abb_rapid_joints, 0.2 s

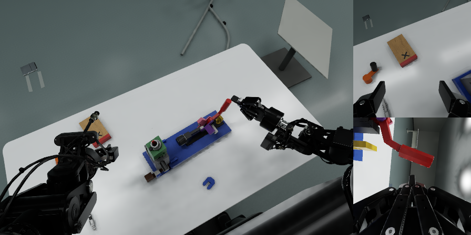R joints 1 -32 51 92 129 7 -20, 421 -207 140, 91 41 -9, 5 9 99, 0. L joints -116 42 64 -97 51 -3 4, 456 281 169, 57 -14 -81, -36 -93 -8, 87. Camera 136 167 847, 40 -20 -89, -45 -89 0
T_ROB_R: MoveAbsJ [0.6,-32.3,50.6,92.3,128.9,6.8,-20.4], vmax, fine, tool0;
T_ROB_R: g_MoveTo 0.0;
T_ROB_L: MoveAbsJ [-116.1,42.1,63.8,-97.4,51.2,-2.9,4.4], vmax, fine, tool0;
T_ROB_L: g_MoveTo 86.5;

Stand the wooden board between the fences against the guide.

T_ROB_L: MoveAbsJ [-107.7,41.0,60.4,-98.3,49.0,8.1,13.5], vmax, fine, tool0;
T_ROB_L: g_MoveTo 87.4;
